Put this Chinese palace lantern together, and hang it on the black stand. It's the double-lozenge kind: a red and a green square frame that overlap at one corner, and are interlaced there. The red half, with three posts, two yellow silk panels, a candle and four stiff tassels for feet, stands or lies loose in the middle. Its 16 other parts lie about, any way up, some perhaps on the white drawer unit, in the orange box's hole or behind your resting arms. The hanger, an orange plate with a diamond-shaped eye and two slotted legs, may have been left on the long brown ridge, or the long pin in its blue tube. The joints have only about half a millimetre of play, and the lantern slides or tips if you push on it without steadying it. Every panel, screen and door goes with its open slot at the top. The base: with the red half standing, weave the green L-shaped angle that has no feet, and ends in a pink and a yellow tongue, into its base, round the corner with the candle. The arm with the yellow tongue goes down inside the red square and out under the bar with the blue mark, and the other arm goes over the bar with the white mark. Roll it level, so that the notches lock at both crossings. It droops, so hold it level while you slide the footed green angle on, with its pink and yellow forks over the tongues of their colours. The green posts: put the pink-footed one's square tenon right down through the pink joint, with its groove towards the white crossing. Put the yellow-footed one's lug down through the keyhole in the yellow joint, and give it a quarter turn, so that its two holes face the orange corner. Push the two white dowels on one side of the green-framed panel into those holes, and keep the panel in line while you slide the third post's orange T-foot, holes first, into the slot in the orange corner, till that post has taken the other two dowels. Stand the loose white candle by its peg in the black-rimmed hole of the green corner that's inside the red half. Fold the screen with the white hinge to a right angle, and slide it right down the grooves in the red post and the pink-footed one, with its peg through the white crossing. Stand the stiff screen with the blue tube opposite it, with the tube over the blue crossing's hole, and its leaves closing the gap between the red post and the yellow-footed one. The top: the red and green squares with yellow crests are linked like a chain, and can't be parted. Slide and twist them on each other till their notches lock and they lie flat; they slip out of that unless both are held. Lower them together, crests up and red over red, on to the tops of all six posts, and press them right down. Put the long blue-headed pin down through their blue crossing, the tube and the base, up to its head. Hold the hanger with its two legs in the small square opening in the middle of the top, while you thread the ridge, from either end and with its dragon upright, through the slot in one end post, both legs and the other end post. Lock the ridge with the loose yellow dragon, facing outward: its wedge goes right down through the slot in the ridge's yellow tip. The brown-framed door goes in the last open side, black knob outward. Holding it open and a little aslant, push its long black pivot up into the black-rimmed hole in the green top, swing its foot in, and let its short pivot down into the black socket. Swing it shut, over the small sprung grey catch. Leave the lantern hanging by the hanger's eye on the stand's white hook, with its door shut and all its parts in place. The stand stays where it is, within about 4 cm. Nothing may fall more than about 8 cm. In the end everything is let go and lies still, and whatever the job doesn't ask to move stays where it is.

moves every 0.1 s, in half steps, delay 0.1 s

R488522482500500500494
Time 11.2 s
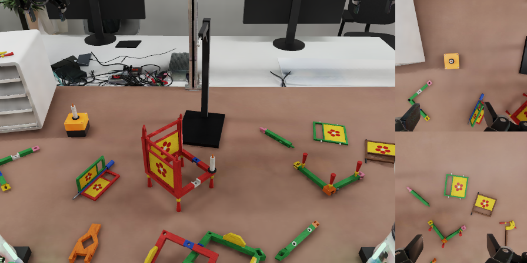C536 R633586518503600493600496492085e629539406 L385592514503600509600497501084e368535391

R478542464500498500494
R470558450500498500494
R464570436498494500493
R464572426496488500494
R466574424496484498494
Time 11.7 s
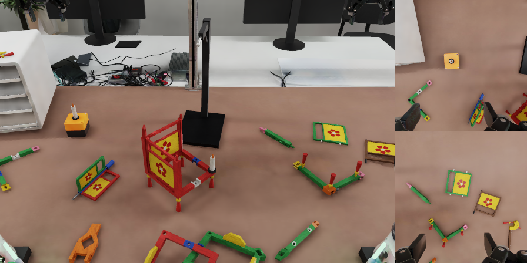C536 R630595514503600491600497495076e628538403 L385592514503600509600497501084e368535391

R470576424496482498494
R474578428496480496494
R476578430496480496494
R478578432498480496493
R478576432498480496494
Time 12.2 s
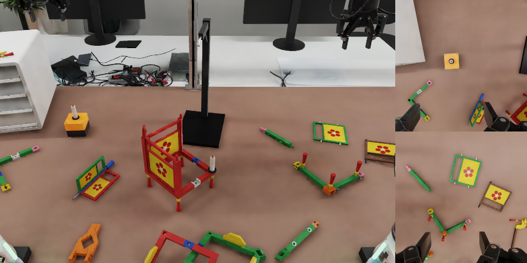C536 R623610504503599486600497504067e628535395 L385592514503600509600497501084e368535391

R480576432498480498494
R480574432498478498494
R480574434498478498494
R480574436498480496494
R480574436498480496493
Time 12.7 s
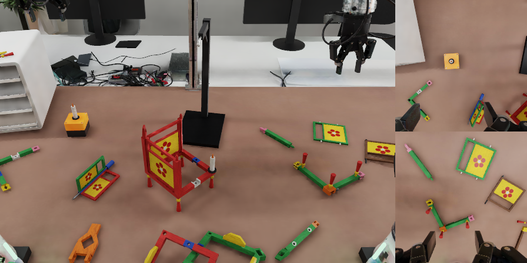C536 R618626494505598482599498515055e627534390 L385592514503600509600497501084e368535391

R480574438500480496494
R480574438500480498494
R482574440500480498494
R482574440498480498494
R482572440498480498494
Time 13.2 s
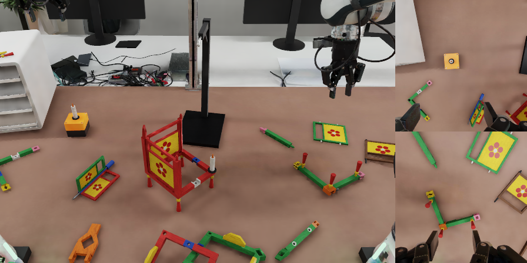C536 R612642485507597479597498525046e627534388 L385592514503600509600497501084e368535391

R482572442498478498495
R482574444498478498500
R482576446498478498500
R482578448498478498500
R480580450496476498500
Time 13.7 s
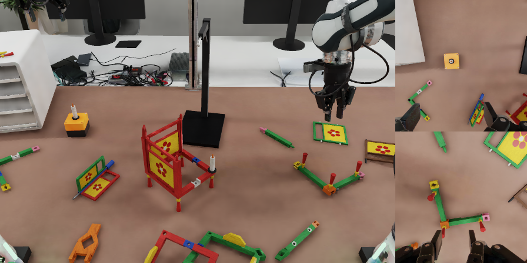C536 R608656475510597476594499535038e626534389 L385592514503600509600497501084e368535391

R480582452496476498500
R480586454496478498500
R482586456496480498500
R484582458496482498500
R490562470498486498500
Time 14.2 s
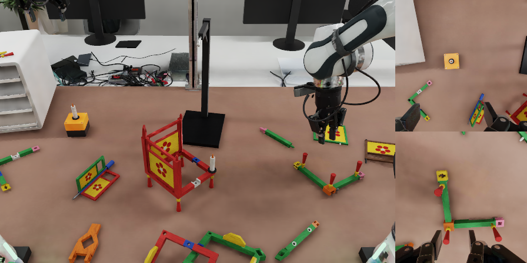C536 R603671465513596474589500545038e623535392 L385592514503600509600497501084e368535391

R492552476500490500500
R494544480502494500500
R496540482
R496536482
R496530484
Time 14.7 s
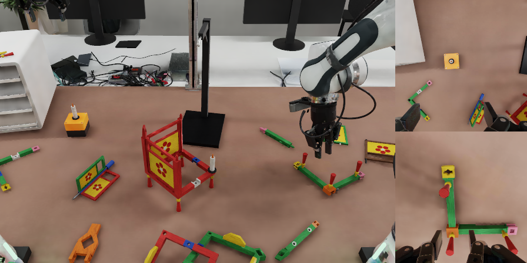C536 R601681461514595473588501548038e622536396 L385592514503600509600497501084e368535391

R496526486
R496522488
R496520490
R496520490
R496520490
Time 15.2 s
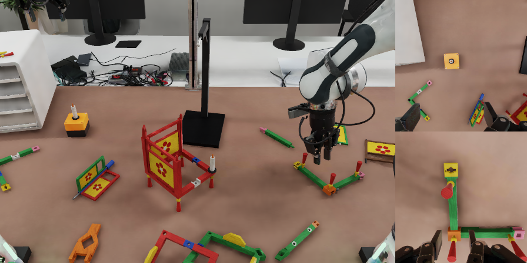C536 R601685459514595473587502549038e621537398 L385592514503600509600497501084e368535391

R496516492
R496512494
R498506496
R498504496
R498502496
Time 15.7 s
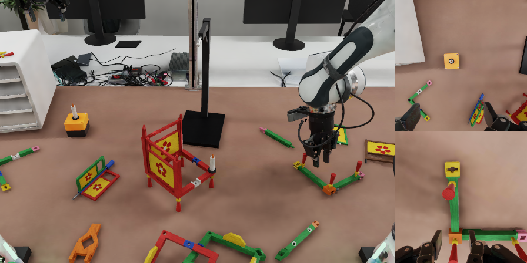C536 R601687458513595473587502550038e620537399 L385592514503600509600497501084e368535391

R498502496
R500502496
hold
hold
hold
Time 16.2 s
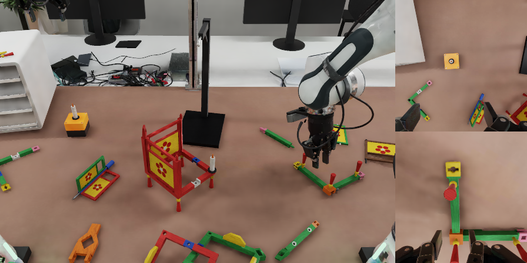C536 R600688458514595474587501549038e620537399 L385592514503600509600497501084e368535391

hold
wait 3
R504516494
R506536490
R508554482
R508564480
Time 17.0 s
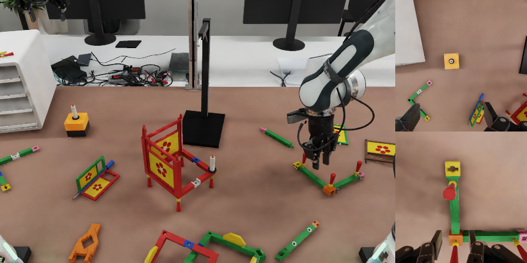C536 R601689457514596475587500549038e620537400 L385592514503600509600497501084e368535391

R506556486
R504552490
R504544494
R504540496
R506536496
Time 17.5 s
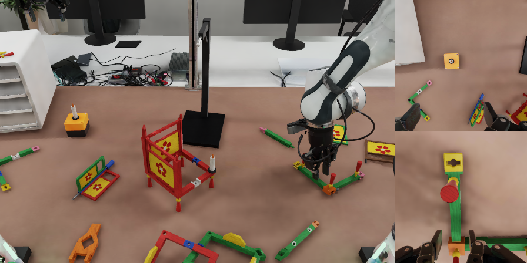C536 R601697454514596475587500550038e619539405 L385592514503600509600497501084e368535391

R506532496
R506530496
R508530496
R508530496
R508526498
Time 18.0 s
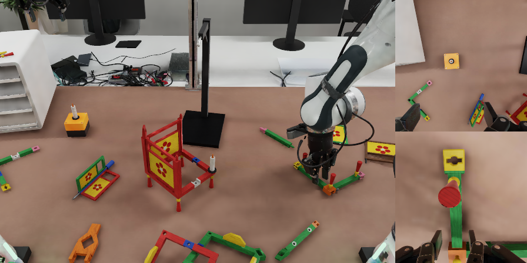C536 R601701453514596475587500550038e618541408 L385592514503600509600497501084e368535391

R508522500
R506516500
R506514502
R506512502
R506512502
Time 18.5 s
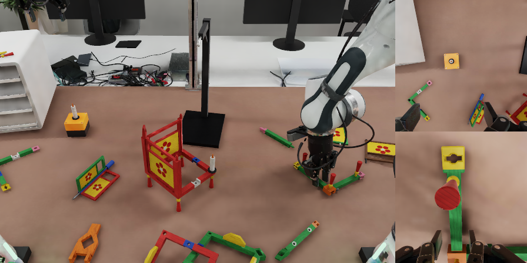C536 R602703452514596475587500550038e617541409 L385592514503600509600497501084e368535391

R504510502
R502508502
R500504504
R498502504
R498498506
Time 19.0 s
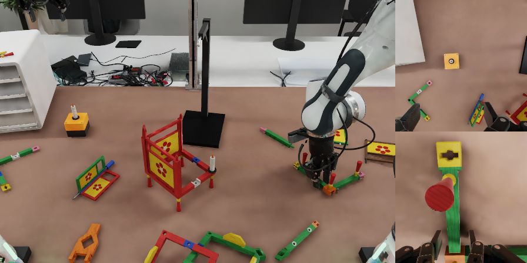C536 R603704452514596474587500549038e617542411 L385592514503600509600497501084e368535391

R498498506
R498498504
hold
hold
hold
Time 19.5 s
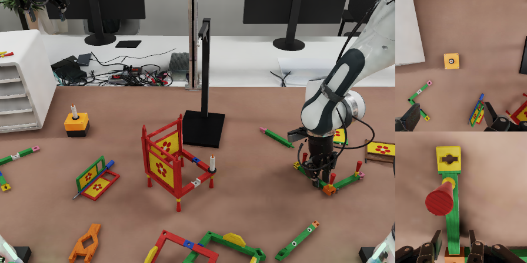C536 R602704453514596475587500549038e617542411 L385592514503600509600497501084e368535391

R500500498498498498462
R500500498498498498462
R500498498498500498463
R500498498498500498478
R500498500500500500484
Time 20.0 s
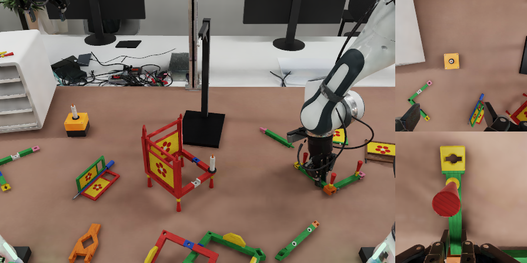C536 R602704453515595474587500550017e617542411 L385592514503600509600497501084e368535391

R500500500500500500484
R500500500500500500484
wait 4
R500480500
R502460500
R500440500
R500422500
R498432498
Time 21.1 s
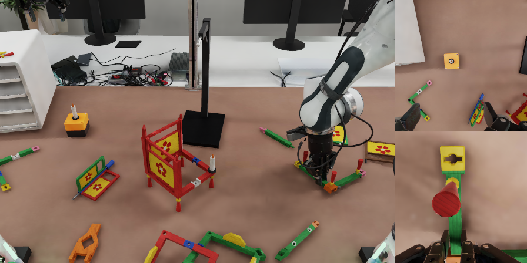C536 R603702453516595473587500550016e617542410 L385592514503600509600497501084e368535391

R496448494
R496468490
R496482486
R496488484
R496488484
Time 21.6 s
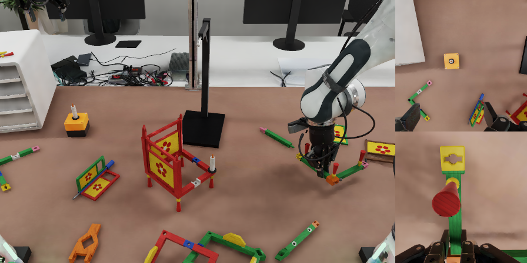C536 R603696454517595474587498550016e619539404 L385592514503600509600497501084e368535391

R496488488
R498490494
R500494498
hold
hold
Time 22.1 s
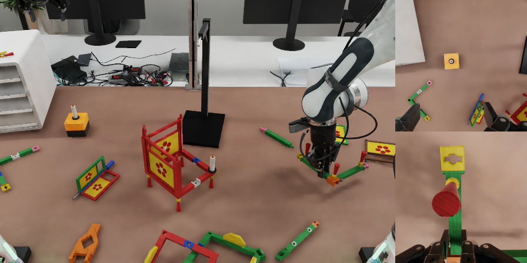C536 R602694452515595474587500550016e620538401 L385592514503600509600497501084e368535391

R500504504
R500504504
R500504504
R500504504
R500504504
R500504504
R500504504
R498504502
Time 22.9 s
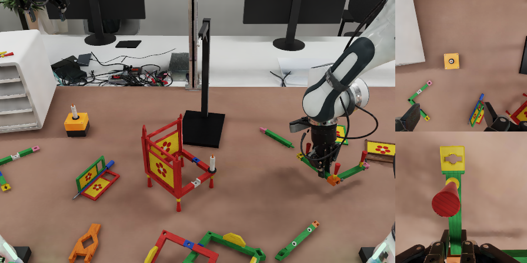C536 R603694452515595474587500550016e620538401 L385592514503600509600497501084e368535391

R498504502
R494492502500494514490 L506484496492488496500
R490482502502488528490 L512470492484474492500
R484462500504482540490 L526458486476464488492
R484444496506480544490 L542450486472460484492
R478422488508480544490 L560454484470458482489
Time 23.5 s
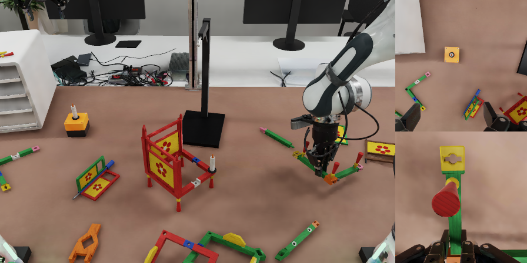C536 R600693453502596473583514555016e621537399 L386589511504600502599496513080e368535393

R470406482510478544490 L574460480470456482500
R464398476508478542490 L588468474470458482493
R460394472508480542490 L598474469472460484500
R470414474506486532490 L580480474478470488500
R466418474506486530490 L582482472480472488500
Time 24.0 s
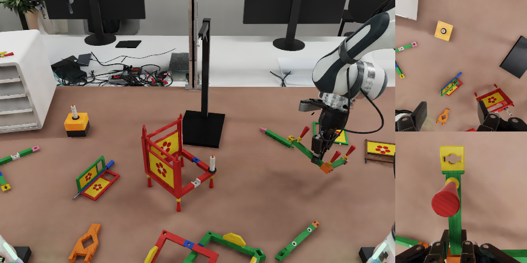C536 R593679453478594475568533565016e625534386 L398584505515598488591491540069e369537400

R462422472504486530490 L584484466478472488500
R458426472502486530490 L584484466478472488500
R454422472502486530490 L588488462478472488493
R452418474502486532490 L592490460480472488493
R448414476504484534490 L596492459480472488493
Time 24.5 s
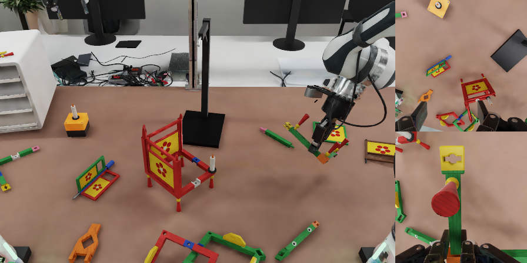C536 R586666450463589475555543571016e629533375 L412583499523595480582491556065e370538401

R446412478504484534490 L598498453478472488500
R446410482504484534490 L598502451478472488500
R444410482502486534490 L598506449480472490500
R458432486502490524490 L570504462486480492500
R460434486500490524490 L570504460488480492493
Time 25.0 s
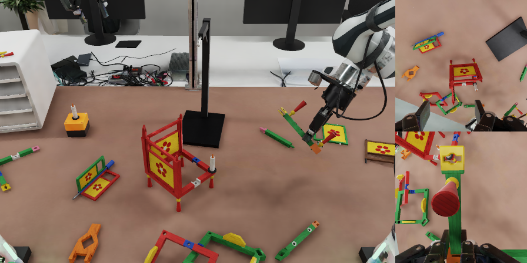C536 R578654448448581472539551577016e632533368 L429583492532591473572495569062e372538401

R456434484500488526490 L572502456488478490493
R450426482500486532490 L584502450486474490493
R462440486500490524490 L564500456490478492500
R464438486502488524490 L568502454490478492500
R460436484502488526490 L572502452488476492500
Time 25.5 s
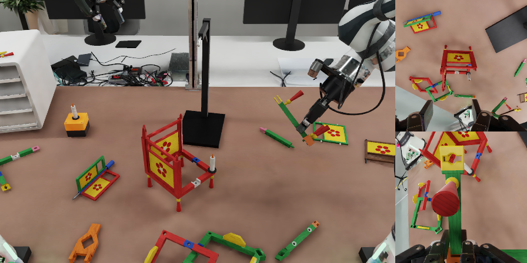C536 R571645446439573469525555580016e634533366 L442584487539587470564499577054e373537398

R454430482502486532490 L584506448486474490500
R466442486500490524490 L564504458490480492500
R468446486500488524490 L566506456490480492493
R466446486500488526490 L570506456488476492493
R460442484500486530490 L582506450486474490493
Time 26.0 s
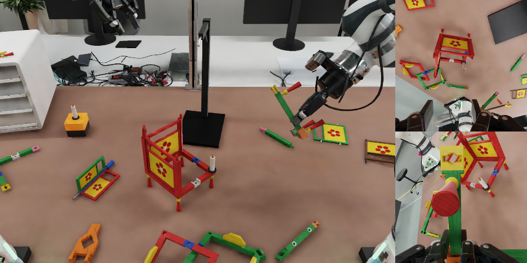C536 R565637444430563466511556582016e636533366 L455586481545583468555502584051e374536395

R470456488498488522490 L564504458490480492500
R472462488498488524490 L566506456488480492500
R470464488498486526490 L568506456488476492500
R468466488498484530490 L580508452486472492500
R476476494498488522490 L560506460490478494500
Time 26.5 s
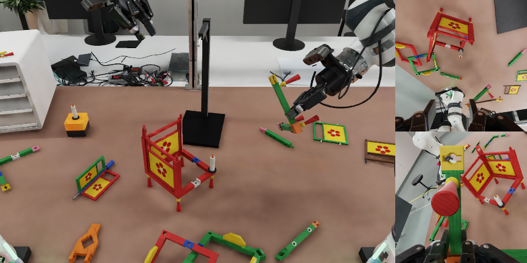C536 R560629441424552462496555583016e637533367 L468588476552579468545507589047e375536392

R478484498496488522490 L564506456488478492493
R478488498496486524490 L568506458486478492493
R476488496496484528490 L578508454484474490493
R480494498496488520490 L560506462488480492500
R486498502496492512490 L562508460488478492500
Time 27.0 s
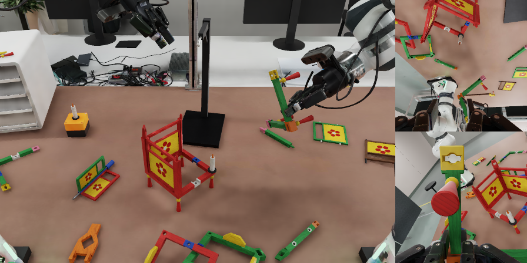C536 R557627440419540457482552583016e636533371 L482591470559574468535513593040e376535390

R490496502496494506490 L566506460488476492500
R492492502496494504490 L576508456484472492500
R494490502496496502490 L558504462488478494500
R494492502494496502490 L560508462488476494500
R496496502 L564508464486474492500
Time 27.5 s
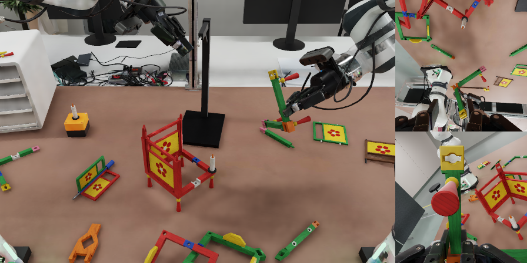C536 R556627440419537455478551583016e635533375 L495594464565570470524519595039e378535389

L576510460484470490500
L556508464486478492500
L558510464486476492500
L564512468484474492500
R502496498 L574514468482470490500
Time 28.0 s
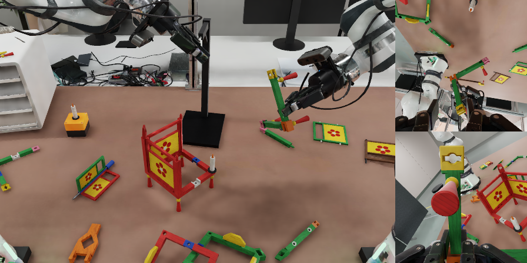C536 R555627440419536453476553582016e634533377 L507596458572565473512526596039e379535387

R502496496 L584520464478468490500
R502496496 L590524464476466488500
R502498496 L578522472478470490500
R502498496 L572522478478470490500
R502498496 L562520484478472490500
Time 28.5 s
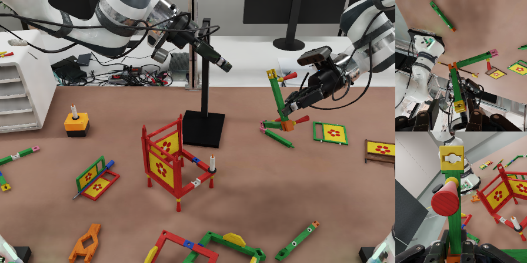C536 R555627440419536453476553581016e634533378 L521600452579558480497536593039e382536387

R502498496 L554516488480472490500
R502498496 L544514490484476492500
R502498496 L538512492484478494500
R502498496 L530508494486480494500
R502498496 L526506496488482494500
